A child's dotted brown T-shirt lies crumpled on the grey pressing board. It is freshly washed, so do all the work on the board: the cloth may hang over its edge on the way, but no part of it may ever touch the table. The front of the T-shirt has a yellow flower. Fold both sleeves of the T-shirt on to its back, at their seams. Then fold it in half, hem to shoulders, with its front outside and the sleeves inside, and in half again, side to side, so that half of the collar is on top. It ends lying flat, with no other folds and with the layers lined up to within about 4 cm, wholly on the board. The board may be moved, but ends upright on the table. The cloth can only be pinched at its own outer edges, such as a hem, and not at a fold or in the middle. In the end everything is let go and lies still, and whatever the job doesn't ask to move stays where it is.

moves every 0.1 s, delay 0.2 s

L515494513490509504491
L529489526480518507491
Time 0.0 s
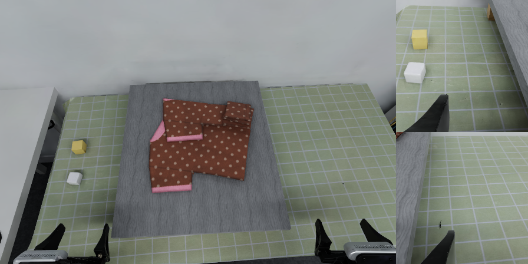C560 R584650275504539592600496498101 L433652274502537593600496499100

L541482544479524511485
L546480557482525512489
L548485562485525512485
L549488563487525512490
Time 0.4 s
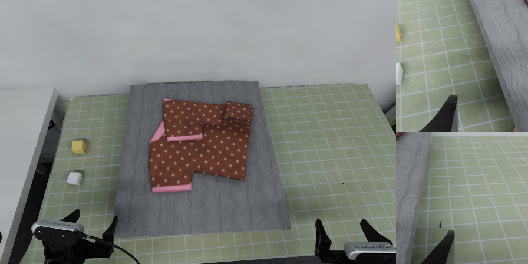C560 R584650275504539592600496498101 L441650282514558580598504480085

L549489560489526509485
L549490556488525507490
L550492552488526504485
L550490551488526501490
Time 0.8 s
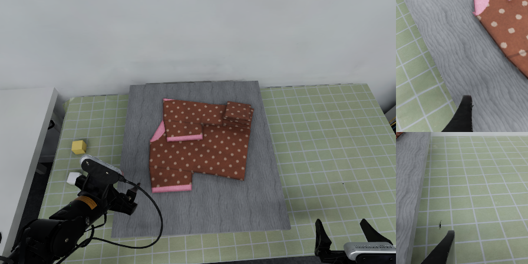C560 R584650275504539592600496498101 L456646304525573564587511453066

L550490549490528498485
L550490549491530495490
L548491547493531493485
L546492546494531491489
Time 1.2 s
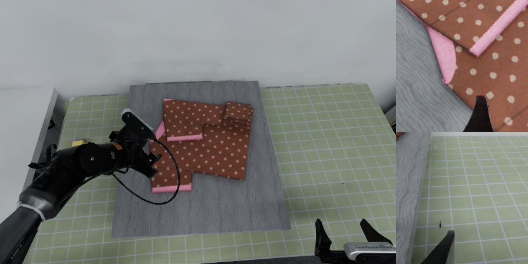C560 R584650275504539592600496498101 L472644322540580545569506428047

L538507536492532490490
L531521527490533490495
L519519512492523493500
L509509501495512496500
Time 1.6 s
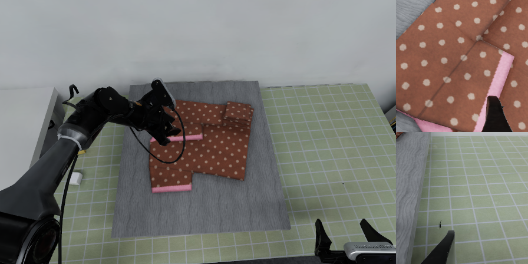C560 R584650275504539592600496498101 L486644339558578522541495409032

L505499497498505498500
L503493499499502498500
L503495499
L503497498
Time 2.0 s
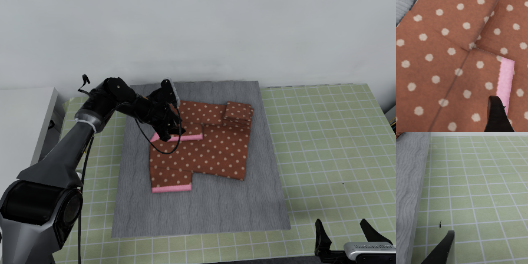C560 R584650275504539592600496498101 L489649341563577509527490404031

L502498498
L501499499
hold
hold
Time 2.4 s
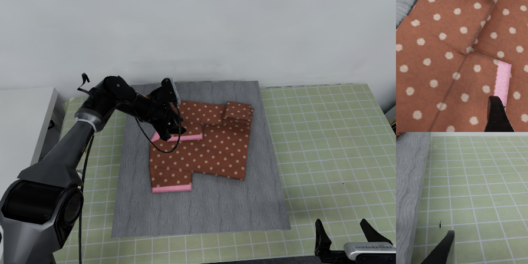C560 R584650275504539592600496498101 L490648340564577508526488404031

hold
L506511497499501500500
L512520495
L514524494498502500500
L513526495
L510523496
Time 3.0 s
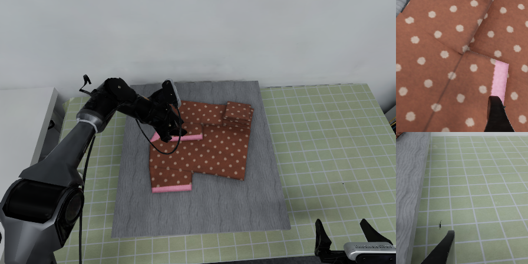C560 R584650275504539592600496498101 L491651339564576506526486404031

L508520497
L506515498
L505513499
L504512500
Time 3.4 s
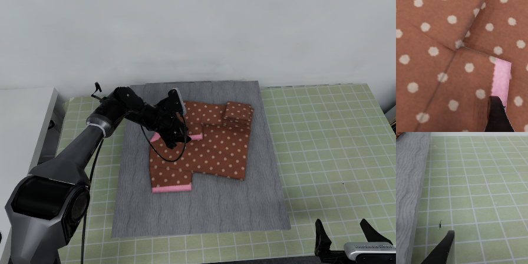C560 R584650275504539592600496498101 L493658338565576504525484404031

L503512500
L502513499
L502513499
L502510499
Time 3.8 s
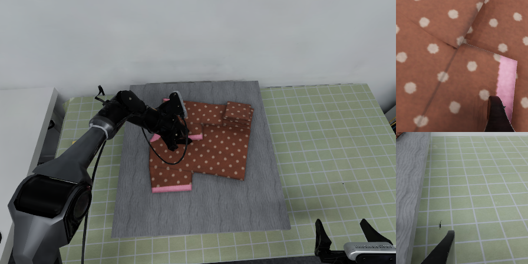C560 R584650275504539592600496498101 L494661338565576504525484404031

L502507499
L502505499
L502505499
L502505499
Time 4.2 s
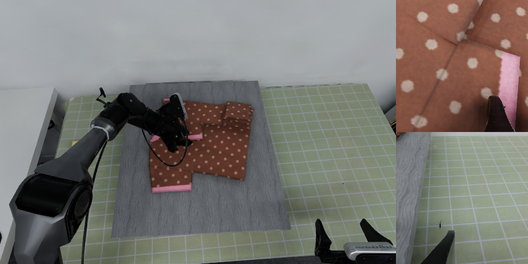C560 R584650275504539592600496498101 L494662338565576504524484404031

L502505499
L502504499
L502504499
L502504499
L501503499
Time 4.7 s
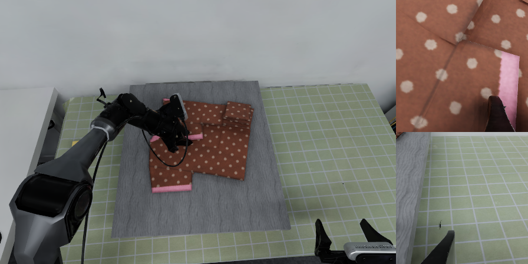C560 R584650275504539592600496498101 L494662338565576505524485404031

L501503499
L501503499499500501470
L501503498499500501470
L500502497498501501484
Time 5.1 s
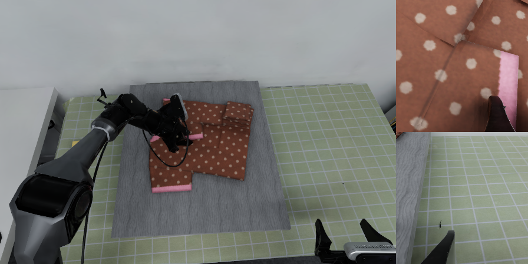C560 R584650275504539592600496498101 L494663339565576506525486404024

L497502498498501501489
L497502498499501501489
L498501498499501501489
L498501498
